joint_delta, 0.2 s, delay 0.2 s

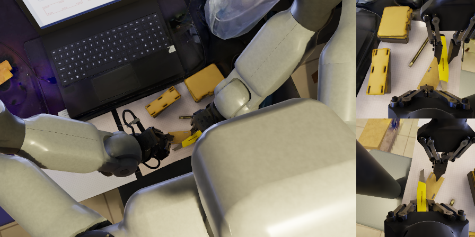R joints 40 69 -124 126 68 -19 7, 197 -38 28, -9 30 -95, 96 28 0, 20. L joints 154 59 -60 -123 -75 9 -28, 219 23 13, 13 -49 -86, -97 -26 0, 0. Camera 66 57 1283, 15 -5 -99, -31 -95 0

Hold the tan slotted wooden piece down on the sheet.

R490505497492498502505490 L504503499504500500499500
